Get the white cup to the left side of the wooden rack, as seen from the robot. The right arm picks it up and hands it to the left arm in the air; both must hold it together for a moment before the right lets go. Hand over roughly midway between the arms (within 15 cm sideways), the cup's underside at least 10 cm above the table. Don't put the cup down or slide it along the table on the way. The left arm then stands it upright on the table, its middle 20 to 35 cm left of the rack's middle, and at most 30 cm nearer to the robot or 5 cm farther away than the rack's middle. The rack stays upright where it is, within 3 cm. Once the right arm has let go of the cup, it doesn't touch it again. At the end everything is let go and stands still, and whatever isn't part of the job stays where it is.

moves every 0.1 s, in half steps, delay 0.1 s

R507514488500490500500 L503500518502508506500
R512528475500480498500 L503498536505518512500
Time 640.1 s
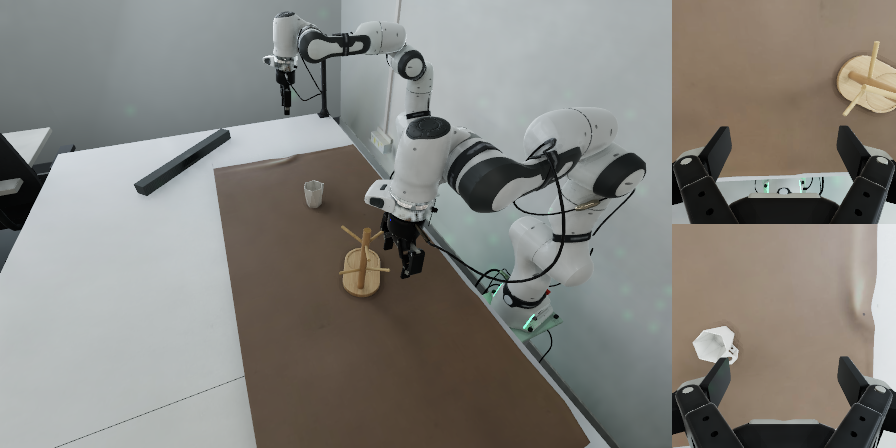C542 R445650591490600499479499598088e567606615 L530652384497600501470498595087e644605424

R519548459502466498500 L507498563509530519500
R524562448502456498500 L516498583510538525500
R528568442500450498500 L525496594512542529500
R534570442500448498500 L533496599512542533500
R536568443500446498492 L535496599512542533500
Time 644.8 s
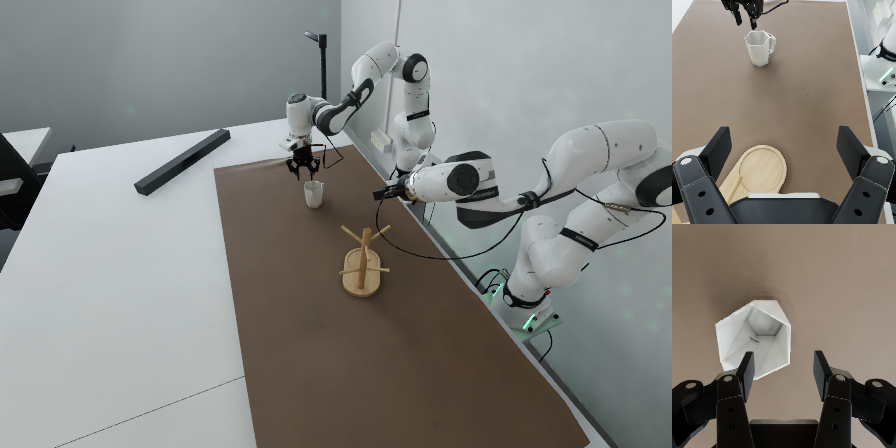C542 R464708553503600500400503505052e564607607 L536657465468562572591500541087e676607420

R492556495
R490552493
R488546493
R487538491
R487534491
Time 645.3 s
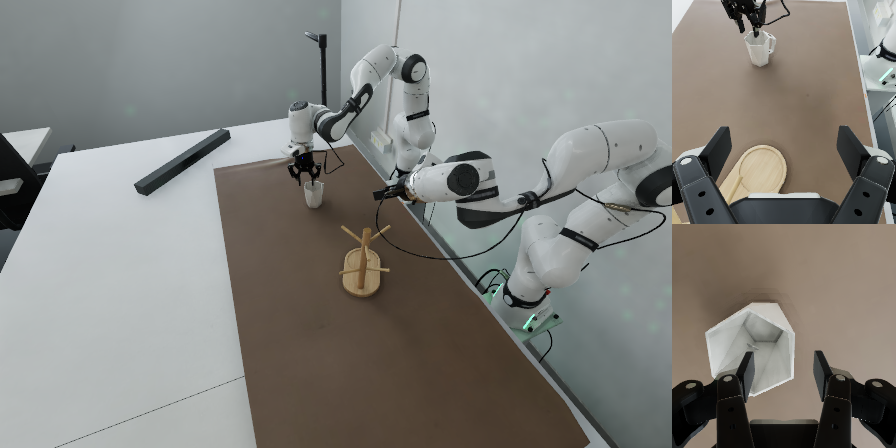C542 R465715553502600500400502505052e563608607 L536657465468562572591500541087e676607420

R486532493
R488530493
R488528493
R488528493
R488524493
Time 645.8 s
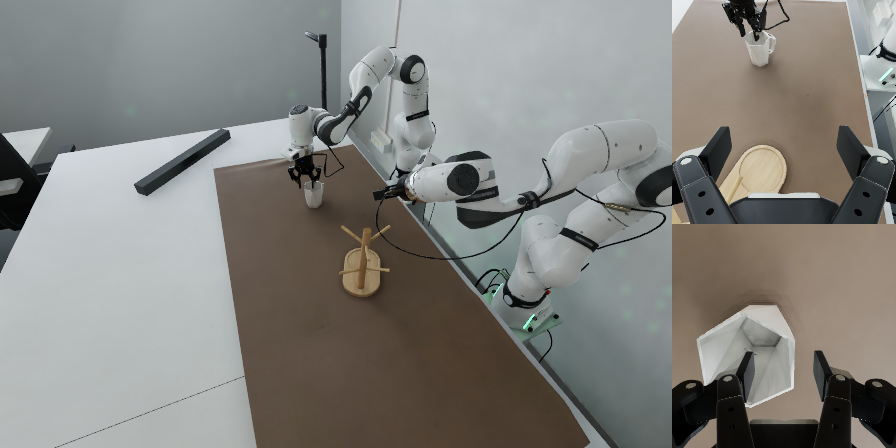C542 R465718553503600500400503505052e562608606 L536657465468562572591500541087e676607420

R488522493
R488518493
R488516493
R486516493500502500460
R486516493500502500460
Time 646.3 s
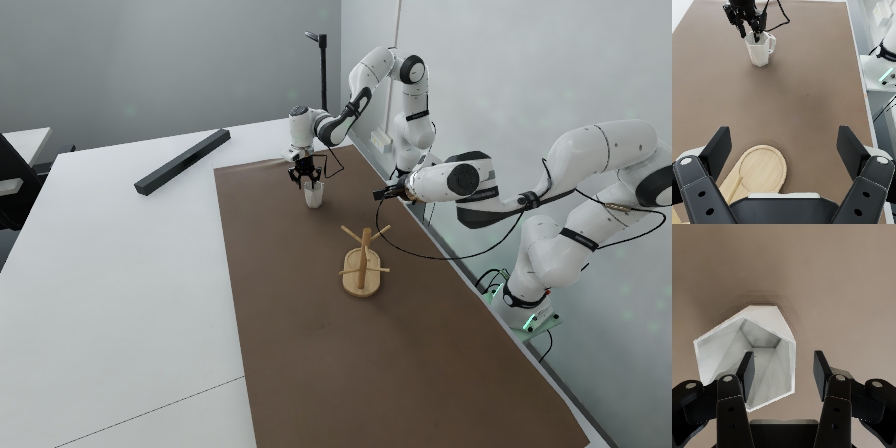C542 R465719553502600500400503505050e561609606 L536657465468562572591500541087e676607420

R488514493500502500460
R490510493502502498466
R492502495502502498481
R492496495502502500491
R494496496
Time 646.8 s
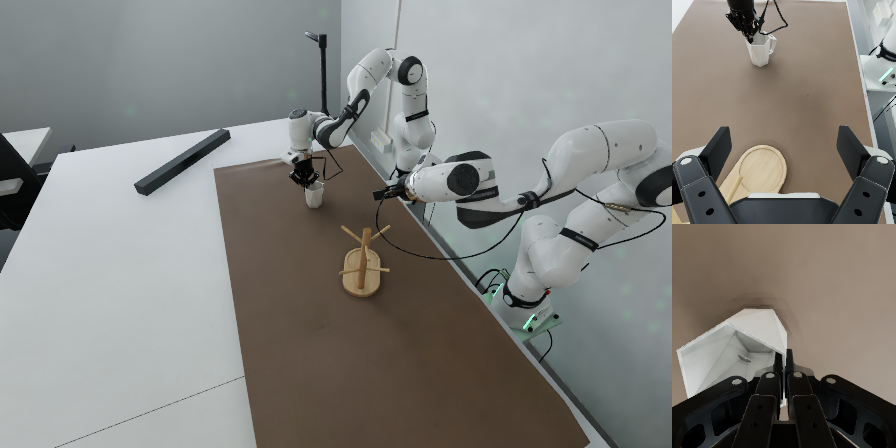C542 R464721552503600499400503505004e560609605 L536657465468562572591500541087e676607420

R498496498
hold
R502496502
R504496504
R504498504
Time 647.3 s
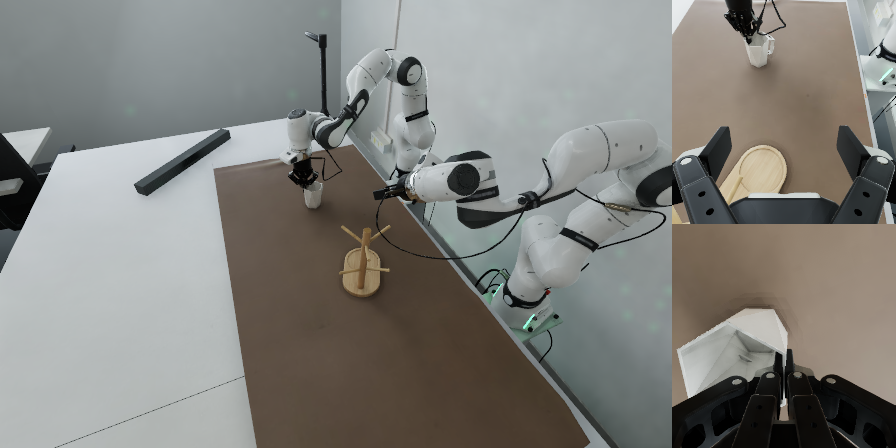C542 R463721551503600499400503506004e559610605 L536657465468562572591500541087e676607420

R502498504
hold
hold
hold
hold
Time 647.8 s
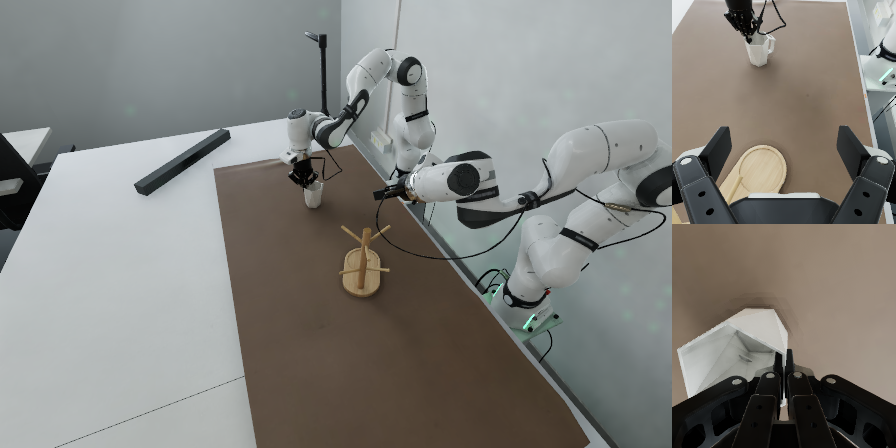C542 R463721552503600500400503506004e559609605 L536657465468562572591500541087e676607420

R502484500
R502470500
R506430496
R513394493
R521380490498516502497
R527380486498530502497
R535394483498542502497
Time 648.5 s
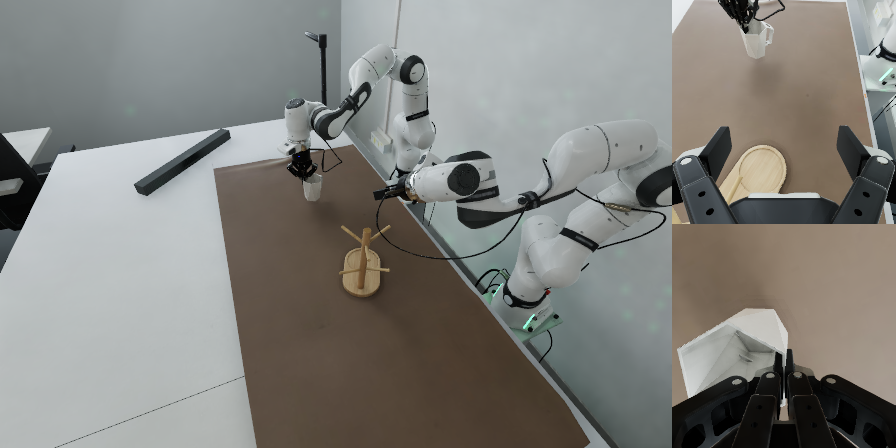C542 R464706550503600501401503512004e563608606 L536657465468562572591500540087e676607420

R538406479498548500497
R542416473496550500497
R544420469496552500497
R549426464496552500497
R553428460494552500497
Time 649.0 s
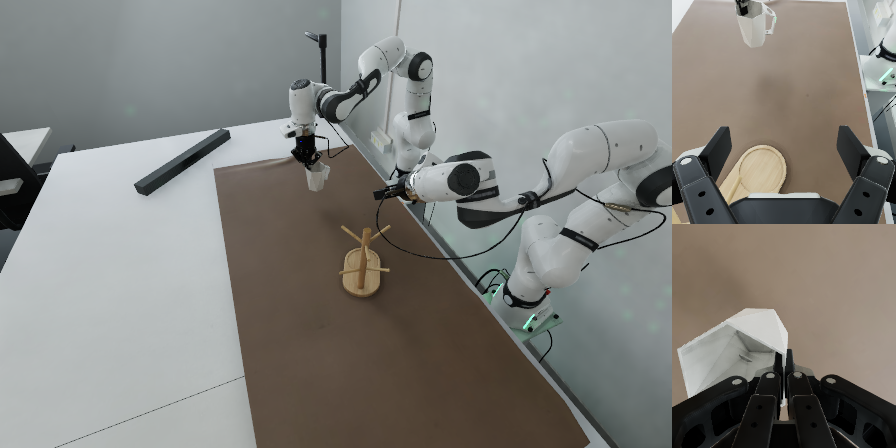C542 R470690546502600502410501544004e569606608 L536657465468562572591500540087e676607420

R557430456494550500497
R560432454494550500497
R564438453492552499497
R566440449492552497497
R570446447492552497497
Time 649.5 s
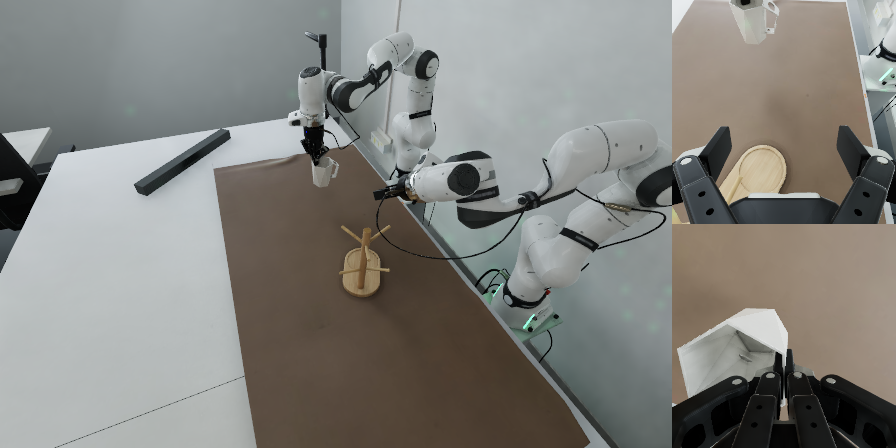C542 R478679539501600502428499569004e574605608 L536657465468562572591500540087e676607420

R570450447492550497497
R572454445492550497497
R572456443492552497497
R574458443492552497497
R575460441492552497497
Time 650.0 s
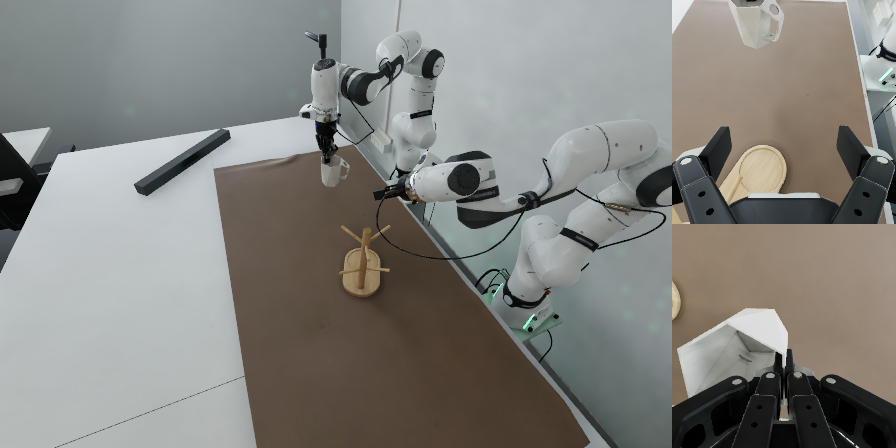C542 R490670528500600501458499591004e578604608 L536657465468562572591500541087e676607420

R577464442492550497497
R577466442492550497497
R577470442492550497497
R576472444492552497497
R576474444492552497497
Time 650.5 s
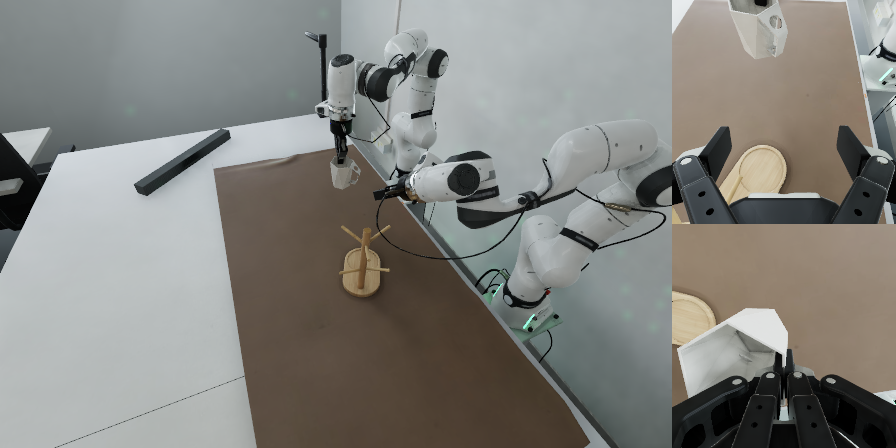C542 R502665518499600501488499599004e581604608 L536657465468562572591500541087e676607420

R576474444492550497497
R577476442492550497497
R579478442492550495497
R577480440494550496497
R573482441494548496497
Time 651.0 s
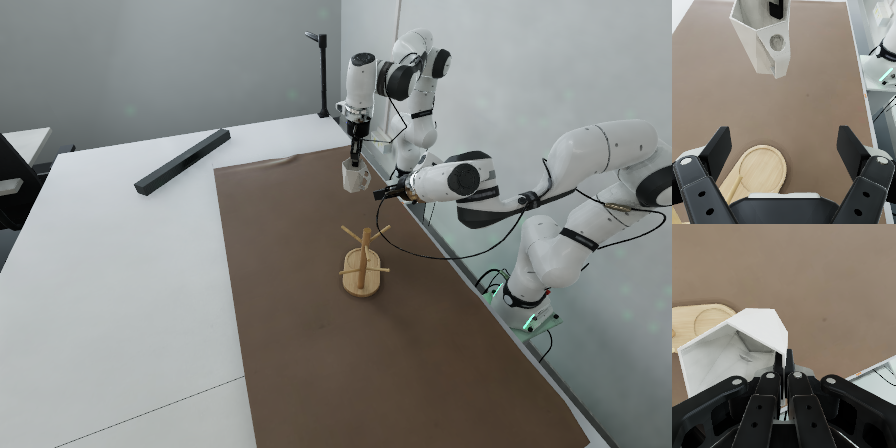C542 R516661507497600500526501597004e583604606 L536657465468562572591500541087e676607420

R554488454494536496497
R543492457494530496497
R535496461494526494497
R533498462494524494497
R531498462496520494497
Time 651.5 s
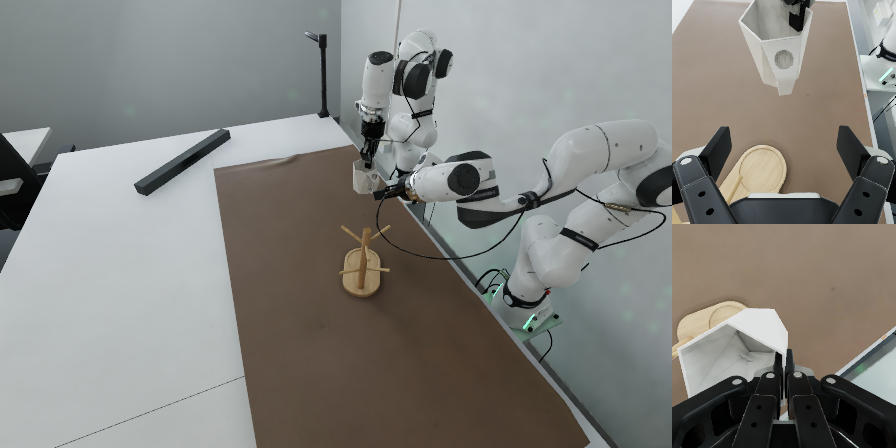C542 R525659501496600500547502588004e584604605 L536657465468562572591500541087e676607420

R524500468496514494497
R520500469496512494497
R516500471496510494497
R516500473496510496497
R518500473496510496497
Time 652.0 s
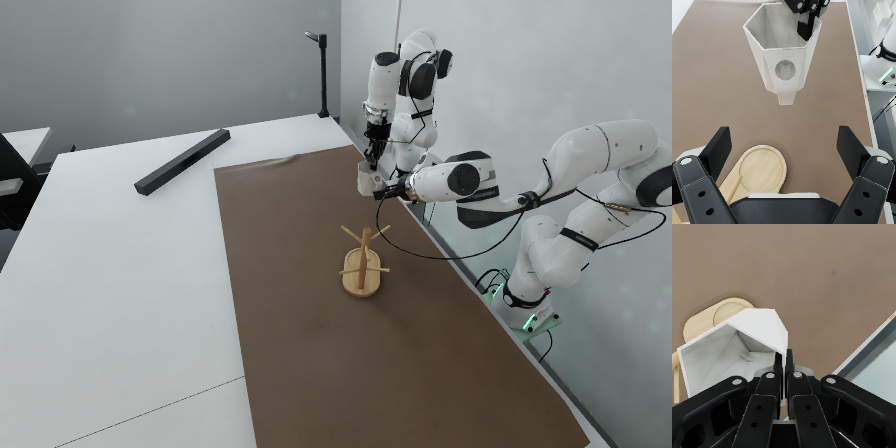C542 R529658497497600499555502583004e583604604 L536657465468562572591500541087e676607420

R518500473496510496497
R516500475496508496497
R510500479496504496497
R505502482
R503502484
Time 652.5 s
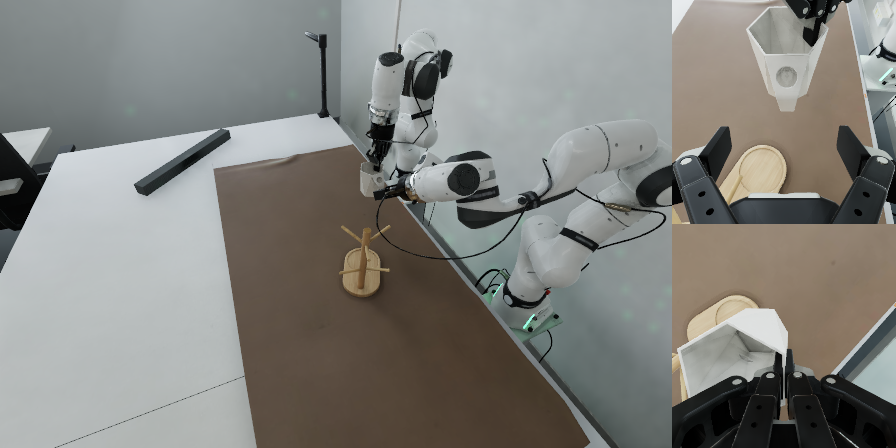C542 R531658496497600499560503580004e583604604 L536657465468562572591500541087e676607420

R503502486
R503502486
R503502486
R503502488
R503502492
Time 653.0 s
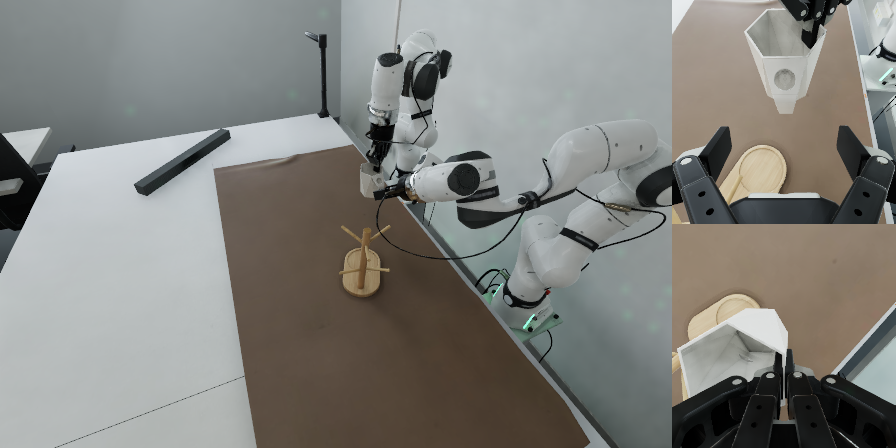C542 R531658494498600499560502580004e582604603 L536657465468562572591500541087e676607420

R504500494
hold
hold
hold
hold
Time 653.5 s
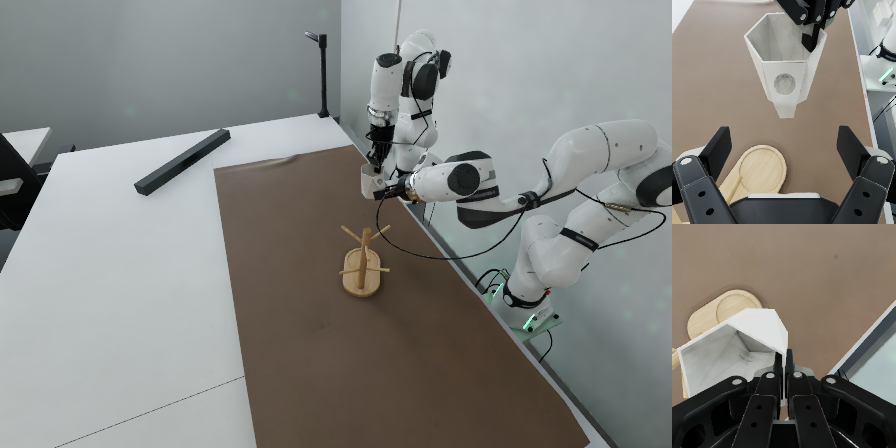C542 R531658493499600498560502580004e582605603 L536657465468562572591500541087e676607420

hold
L495516516504502496500
L492528527506502494500
L487534537509502493500
L481536539506502494500
L475534536
L474530532
L476524526
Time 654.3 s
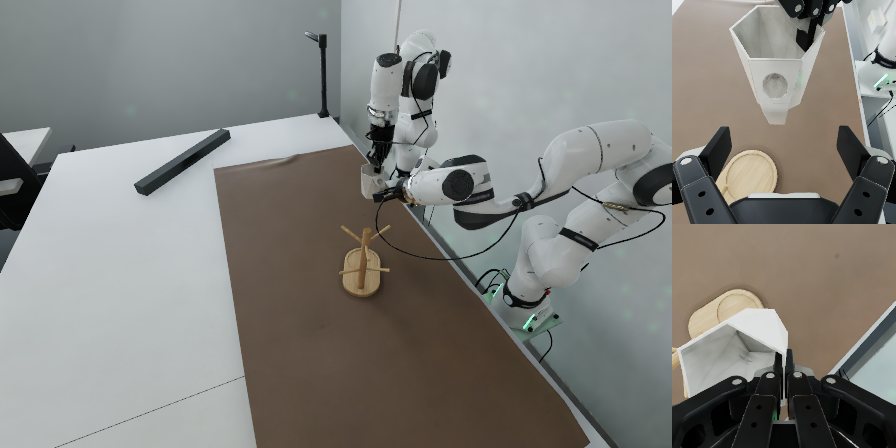C542 R531658493499600498560502580004e582605603 L536662469470560574591495541087e675607421

L476520524
L478518522
L478516522
L480516521
L481516519
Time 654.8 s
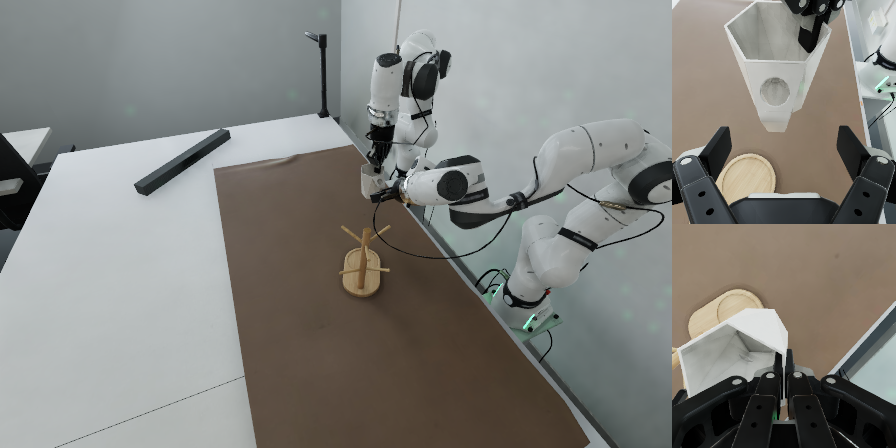C542 R531658493499600498560502580004e582605603 L535664473470560574591494542087e673606421

L481514517
L481512515
L481512513
L483510511
L483510511500504502460
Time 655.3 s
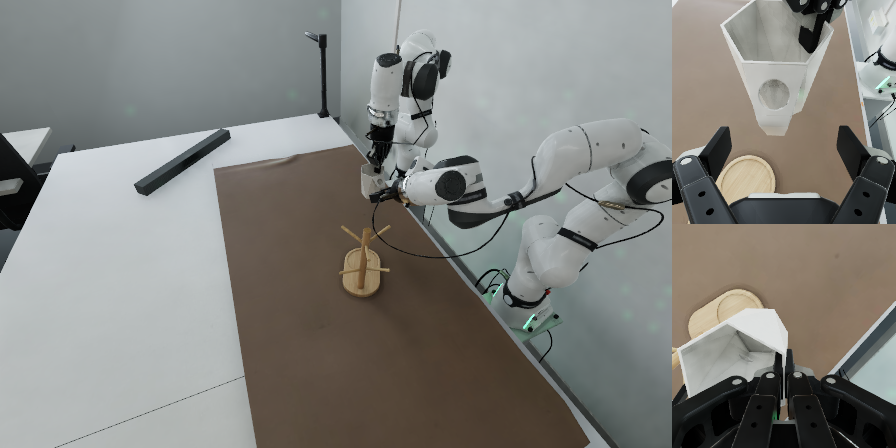C542 R531658493499600498560502580004e582605603 L534665473470560574591494542087e672606421

L483508511500504502460
L483508511500504502460
L483506509502504502460
L486504505502504502460
L488498501500502500460
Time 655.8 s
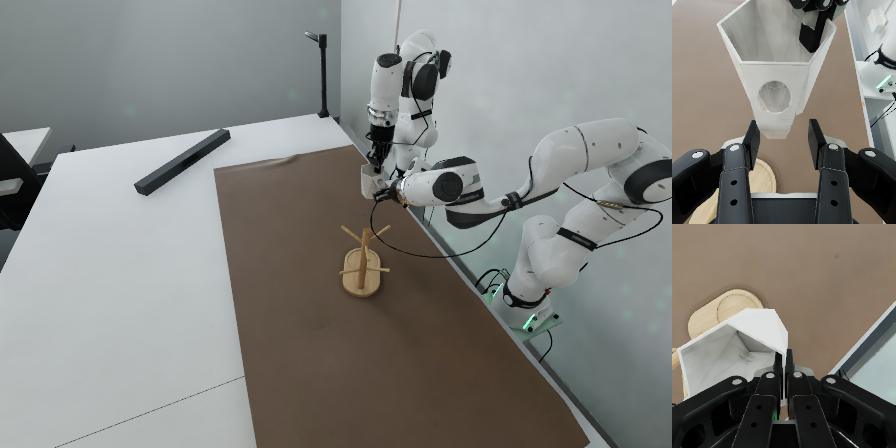C542 R531659494499600498559502580004e582605603 L533667475471560574591495540029e670606421

L492494499500502500471
L500494500502502500479
L502494498502502498479
L504496498502500498479
L504496498
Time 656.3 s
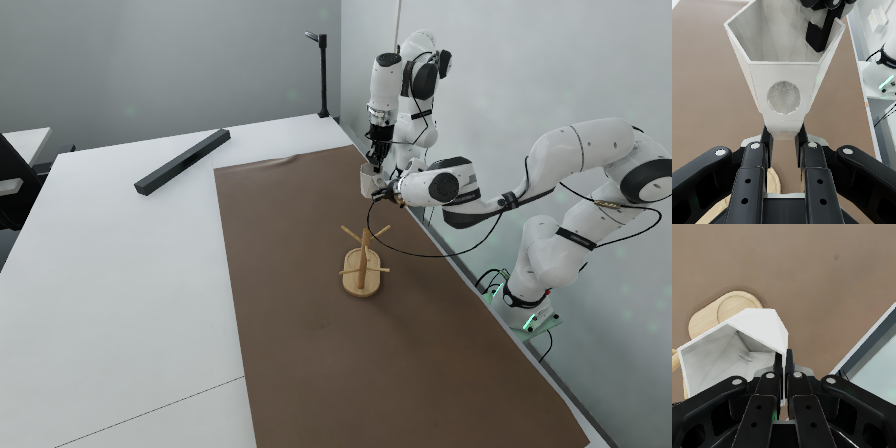C542 R531658494499600498560503580004e582604603 L532666475471560574592495540021e668606421

L504496498
L504496498
L504496498
L504496498
L502496500
